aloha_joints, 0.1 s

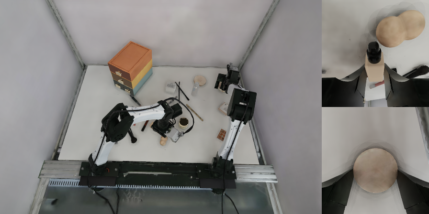R joints -13 133 90 2 0 0, 570 -443 19, 75 -18 -64, -23 -97 0, 85. L joints -57 122 91 -61 0 71, 236 10 32, -3 4 -100, -79 61 5, 32. Camera -196 -7 989, 52 0 -86, 2 -100 1
[-0.988, 2.137, 1.581, -1.072, -0.007, 1.237, 0.37, -0.234, 2.314, 1.579, 0.043, -0.003, -0.006, 1.00]

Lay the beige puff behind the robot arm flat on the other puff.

[-0.987, 2.089, 1.651, -1.139, -0.014, 1.229, 0.00, -0.240, 2.323, 1.591, 0.034, -0.013, -0.003, 1.00]
